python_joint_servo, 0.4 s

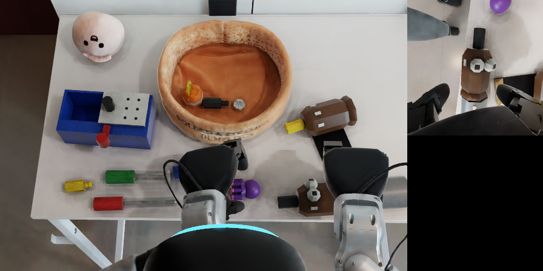R joints -4 -43 35 -31 -72 50 38, 257 -167 64, 1 1 -100, 98 18 1, 66, tips -19 45 129, -20 121 126, -50 44 58. L joints -24 7 -59 -8 40 71 1, 276 -23 33, 3 -46 -89, 99 -10 9, 49, tips 12 54 125, 14 112 132, 46 41 54. Camera 1 3 849, 40 4 -92, 3 -100 -3
right.servo_j([-0.077, -0.757, 0.614, -0.546, -1.258, 0.878, 0.667])
right.gripper.move(0.066)
right.move_thumb(-0.019, 0.045, 0.129)
right.move_index(-0.020, 0.121, 0.126)
right.move_middle(-0.050, 0.044, 0.058)
left.servo_j([-0.416, 0.128, -1.026, -0.136, 0.692, 1.242, 0.016])
left.gripper.move(0.049)
left.move_thumb(0.012, 0.054, 0.125)
left.move_index(0.014, 0.112, 0.132)
left.move_middle(0.046, 0.041, 0.054)

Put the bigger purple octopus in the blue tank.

right.gripper.move(0.071)
right.move_index(-0.020, 0.120, 0.126)
left.servo_j([-0.368, 0.086, -0.982, -0.021, 0.650, 1.113, 0.111])
left.gripper.move(0.054)
left.move_thumb(0.012, 0.055, 0.125)
